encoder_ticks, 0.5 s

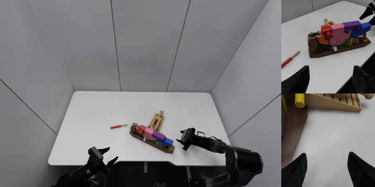R joints -8 92 -23 -82 -36 17, 282 -220 71, 51 52 -69, 83 -50 23, 52. L joints -30 9 -16 -16 38 20, 124 185 217, 65 -62 -44, -69 -73 0, 56. Camera -101 59 970, 63 -2 -77, 0 -100 2
1954,3090,1791,1114,1643,2237,52,1711,2154,1867,1862,2479,2270,56

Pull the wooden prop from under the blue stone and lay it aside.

1902,3088,1854,1015,1523,2290,53,1711,2154,1867,1862,2479,2270,56
